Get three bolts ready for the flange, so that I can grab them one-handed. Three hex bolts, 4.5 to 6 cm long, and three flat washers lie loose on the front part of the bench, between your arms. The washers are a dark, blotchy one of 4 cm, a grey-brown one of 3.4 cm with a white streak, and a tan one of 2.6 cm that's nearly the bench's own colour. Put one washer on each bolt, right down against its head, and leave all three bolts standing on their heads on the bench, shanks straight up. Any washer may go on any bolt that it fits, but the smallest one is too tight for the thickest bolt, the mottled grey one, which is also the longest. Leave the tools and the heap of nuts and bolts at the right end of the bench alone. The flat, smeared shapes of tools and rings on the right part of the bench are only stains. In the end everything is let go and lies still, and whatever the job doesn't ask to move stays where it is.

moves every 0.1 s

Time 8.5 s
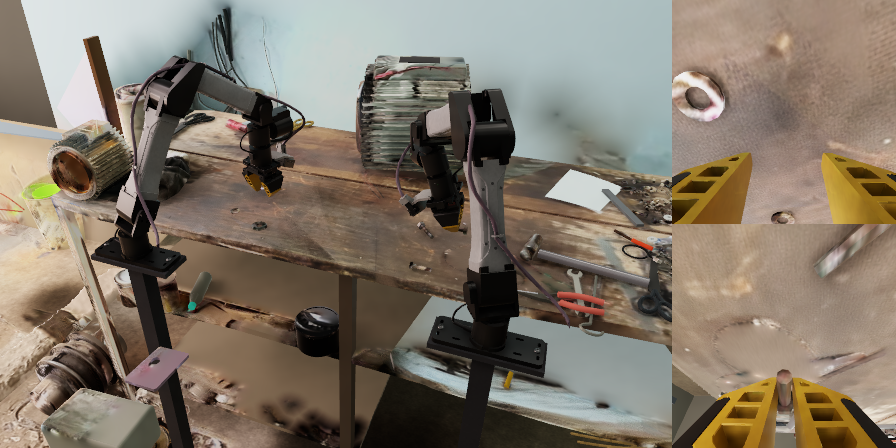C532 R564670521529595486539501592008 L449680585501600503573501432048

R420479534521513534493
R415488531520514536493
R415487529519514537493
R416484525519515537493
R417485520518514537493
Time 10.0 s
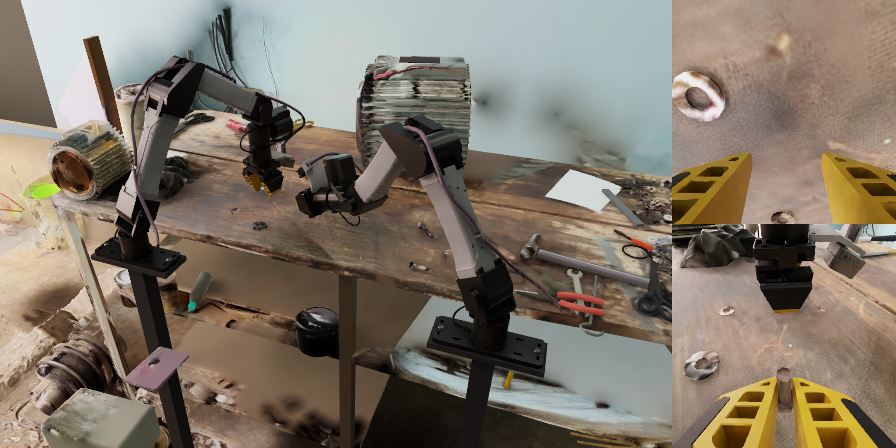C532 R474671554439537570574496567008 L449680585501600503573501432048

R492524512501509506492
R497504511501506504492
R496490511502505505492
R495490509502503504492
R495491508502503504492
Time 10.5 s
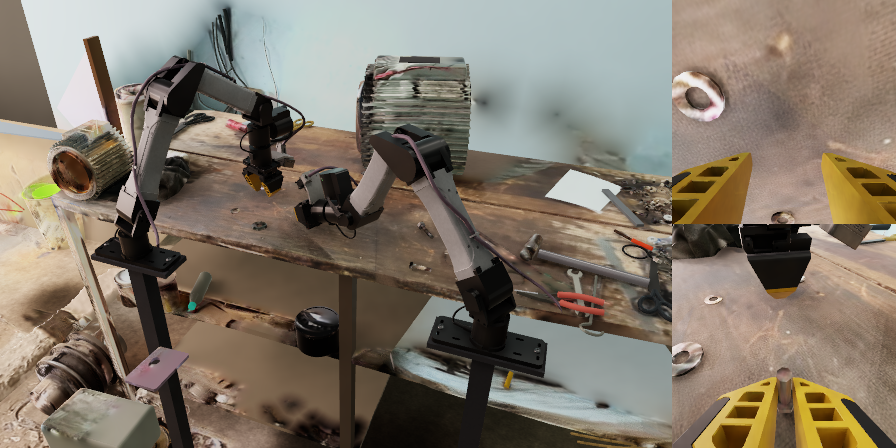C532 R474677555442536573577497563008 L449680585501600503573501432048

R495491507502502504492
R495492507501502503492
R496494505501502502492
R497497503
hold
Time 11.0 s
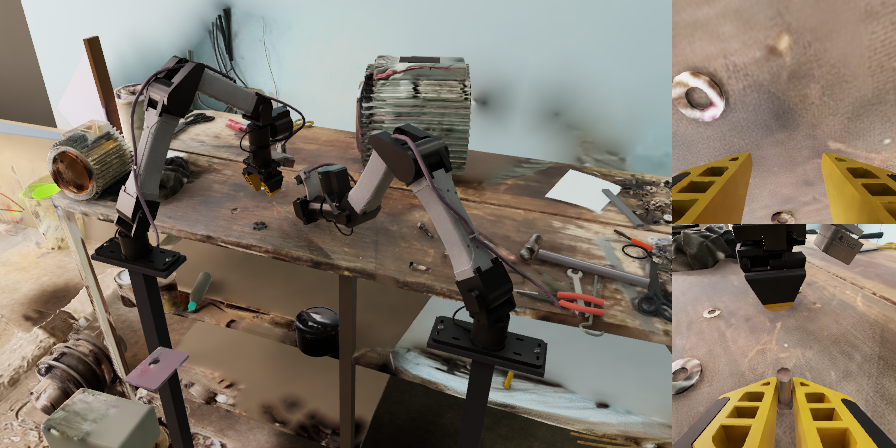C532 R473675557442534575579498562008 L449680585501600503573501432048

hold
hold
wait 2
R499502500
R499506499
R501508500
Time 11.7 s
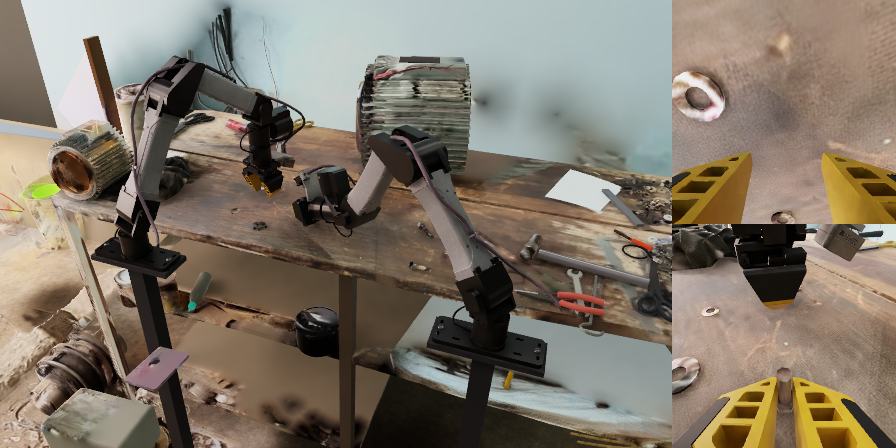C532 R473676557443533575579498561008 L449680585501600503573501432048

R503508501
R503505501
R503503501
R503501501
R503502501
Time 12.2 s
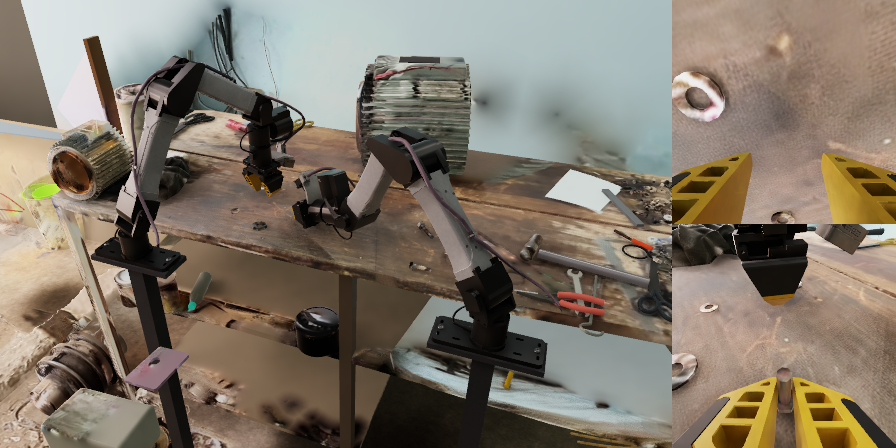C532 R473677557443534575579498561008 L449680585501600503573501432048

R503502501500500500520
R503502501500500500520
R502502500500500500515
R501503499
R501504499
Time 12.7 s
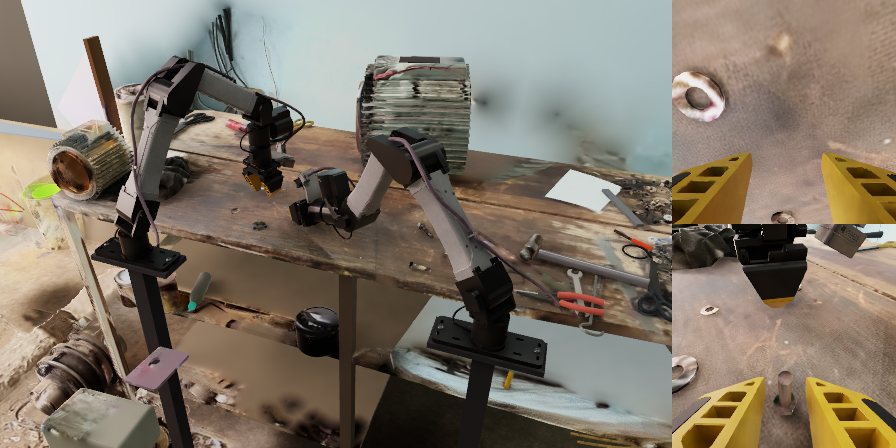C532 R472677557443533575579498561027 L449680585501600503573501432048

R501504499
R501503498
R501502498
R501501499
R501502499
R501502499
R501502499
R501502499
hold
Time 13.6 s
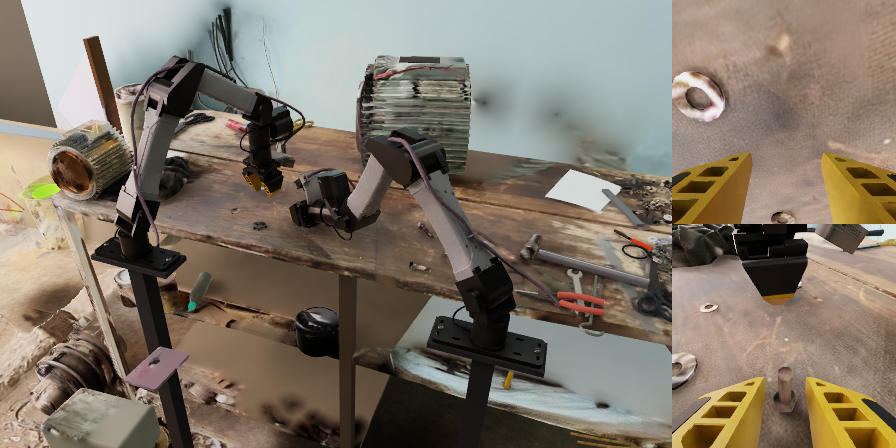C532 R473677557443533575579498561027 L449680585501600503573501432048

hold
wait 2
R504492492 L498492503
R508484484 L496485506500498500500
R519477477495509497500 L491484524500494500500
R526460477493520496500 L486488538499491501500
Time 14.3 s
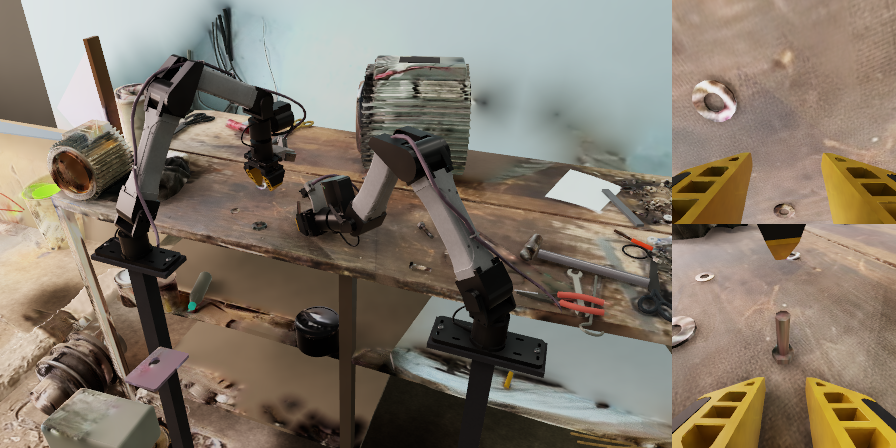C532 R478682550448544573581497559027 L450676588502600504575501433048

R531460478489531495500 L483498545499489501500
R534464480488538496500 L481507541498489501500
R539470483487544498500 L486513525498493501500
R541471487487547500500 L491515514499496501500
R536465491489549505500 L493510505
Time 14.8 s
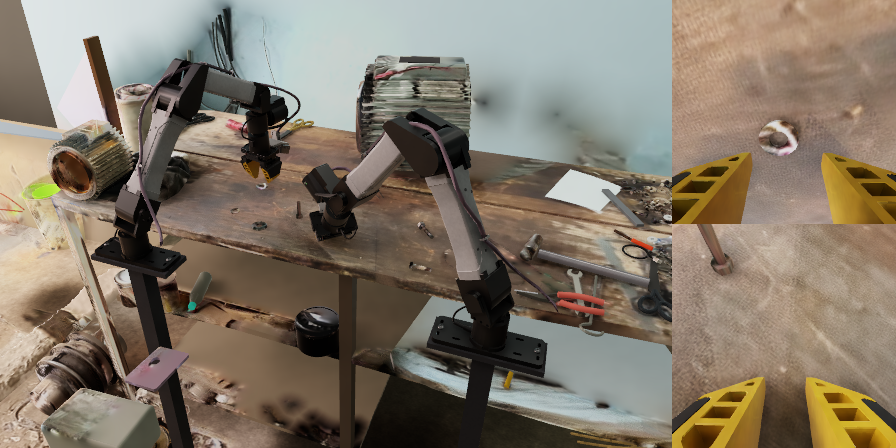C532 R495682535494575566597489522027 L446678601501600504581501441048

R532461491491550508500 L494506504
R530463491492550513500 L494503502
R527467491493550516500 L494503502
R526474488492549518500 L494503502
R526480487491549519500 L494503502
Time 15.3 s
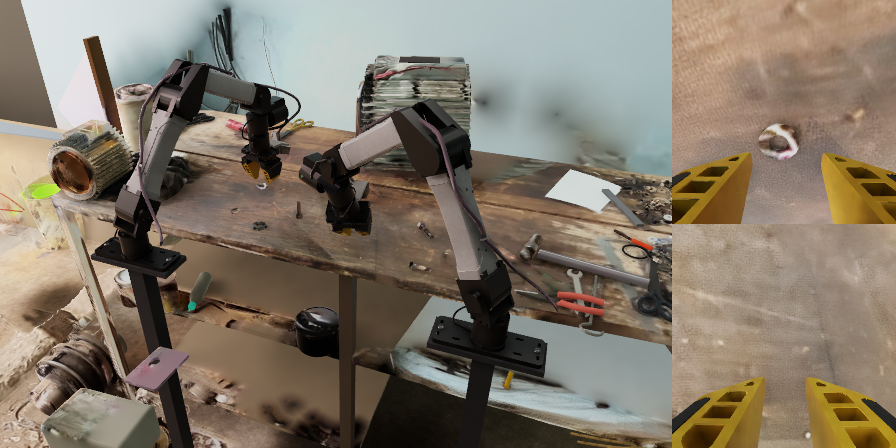C532 R510676525526589538593487467027 L446679601501600504581501442048

R526485484489549521500 L494503502
R524487481489548523500 L495503501
R523487479490547525500 L497503500
R523484476490546526500 L499502499
R525485472491545527500 L499502499
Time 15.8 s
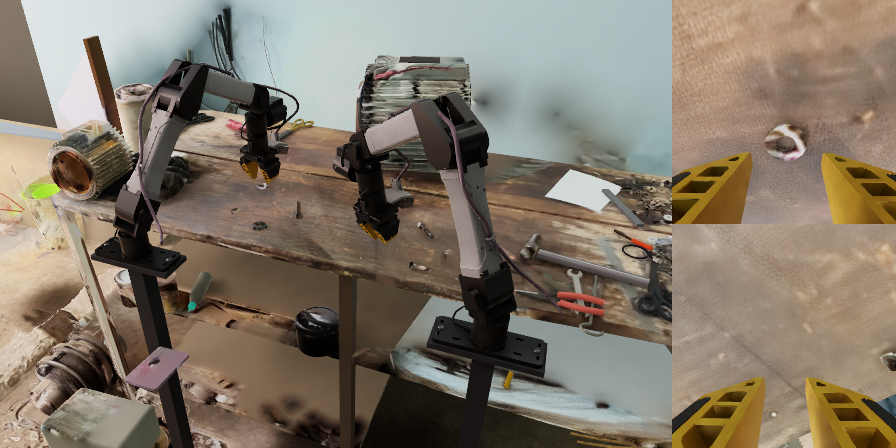C532 R525676517517598506560494420027 L445679602501600504582501443048

R524488472491545528500
R524489471493544529500
R522489473495543529500
R522489472497542529500
R522489474499541530500
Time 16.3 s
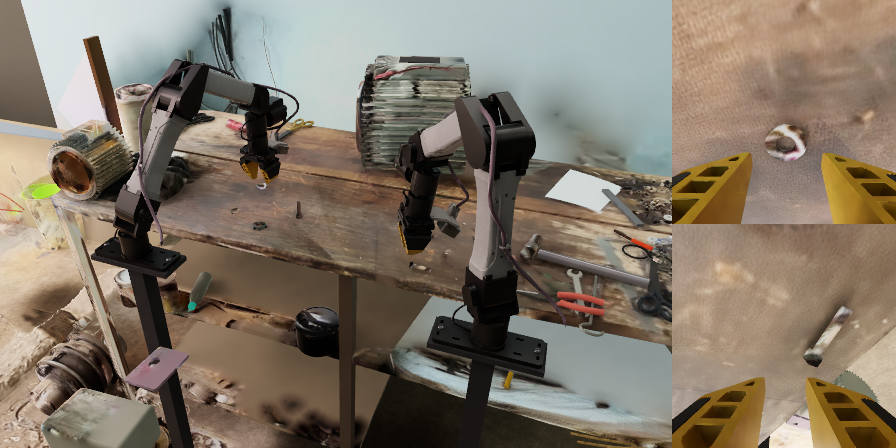C532 R540676506484599498507499400027 L445679602501600504582501443048

R519491476501536527500
R515493480502531524500
R506498487502521518500
R502503492501514513500
R497501497501507508500
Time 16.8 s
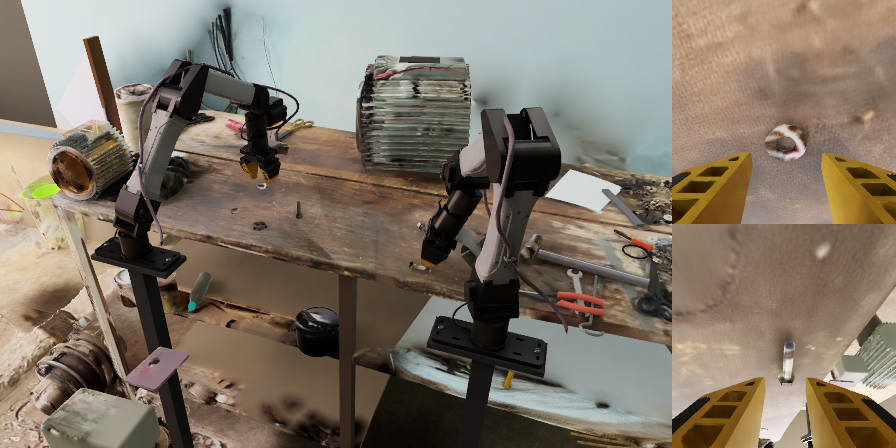C532 R547678499463592509474499403027 L445679602501600504582501443048

R497497499501504505500
R497493502502502503500
R499493502502502502500
R499493502502502502500
R499493502502501501500
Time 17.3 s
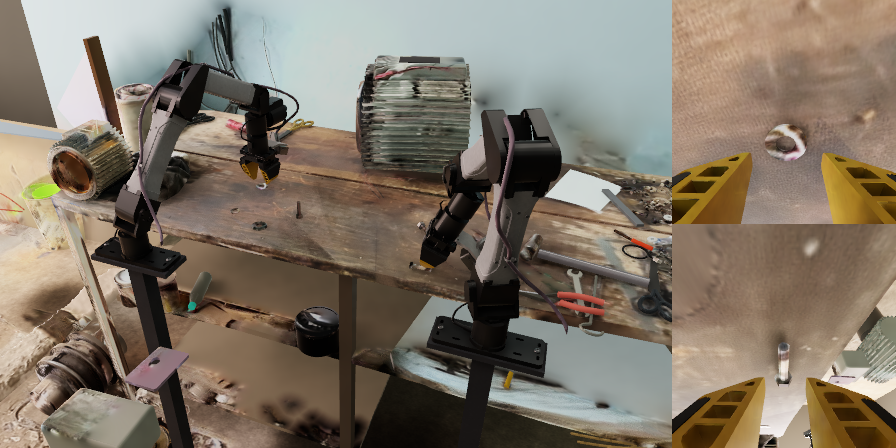C532 R547678498461592509473498404027 L445679602501600504582501443048

R499495502
R500497501
hold
hold
hold
